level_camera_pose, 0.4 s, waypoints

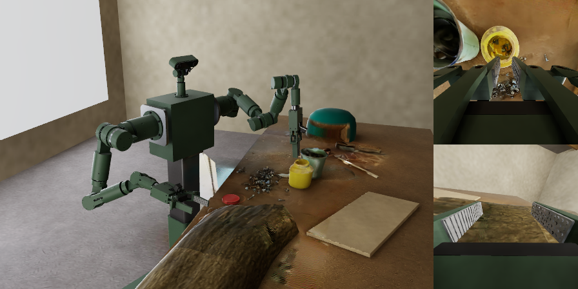R -58 710 1270, 80 7 -60, -58 -14 -80, 85. L 377 677 1733, 7 99 -9, -44 -5 -89, 22. Base. Camera 841, 0 34 94, 100 0 0
R485677567580507440442486420085 L594669683507599491456495411022 B500500500

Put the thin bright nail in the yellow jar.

L563686678505600495420501440024
